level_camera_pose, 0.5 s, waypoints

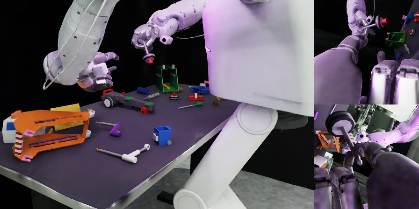R -46 71 1115, 14 40 -90, 91 -40 -4, 5, tips -34 -88 193, -32 -99 192, -18 -75 99, 1 -78 91, 19 -87 80. L -135 116 938, 77 -16 62, -28 80 54, 31, tips -44 76 197, -43 116 198, -17 75 101, 3 76 93, 21 82 84. Camera 338, 0 26 97, 100 0 0
R488518529514540410591460496005t500500500i500500500m500500500r500500500l500500500 L466529485577484562472580554031t500500500i500500500m500500500r500500500l500500500

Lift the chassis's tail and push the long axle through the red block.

R488518529514540410591460496000 L489536513549432554498561579032
